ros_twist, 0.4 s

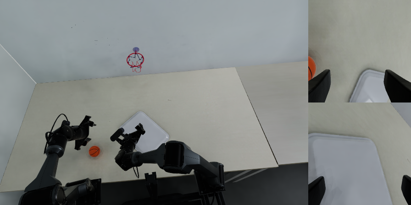R 266 62 86, 81 -12 -58, 33 -72 61, 99. L 261 276 139, 42 -19 -89, 80 -38 46, 69. Camera -124 -31 976, 54 -3 -84, -8 -100 -2

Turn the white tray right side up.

right_twist: {linear: {x: 0.069, y: -0.096, z: -0.017}, angular: {x: 0.50, y: 0.44, z: -0.87}}
right_gripper: {position: 0.100}
left_twist: {linear: {x: 0.000, y: -0.012, z: -0.002}, angular: {x: 0.00, y: 0.00, z: -0.01}}
left_gripper: {position: 0.070}
